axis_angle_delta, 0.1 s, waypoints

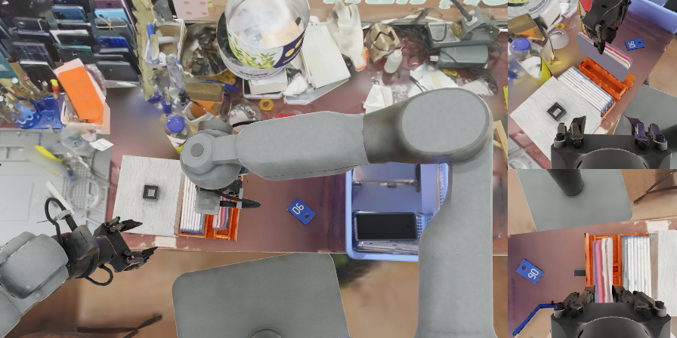R 396 40 172, 1 -2 -100, 27 96 -1, 26. L 324 204 235, 21 -45 -87, -91 -42 0, 59. Camera 177 11 1228, 24 -4 -97, -18 -98 0

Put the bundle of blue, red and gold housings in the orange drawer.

right position: 0.1 0.2 -0.7; rotation: 0.62 -0.27 0.74 0.1; gripper: 0.0
left position: -0.1 0.0 0.0; rotation: 0.22 -0.45 0.87 0.7; gripper: 5.8
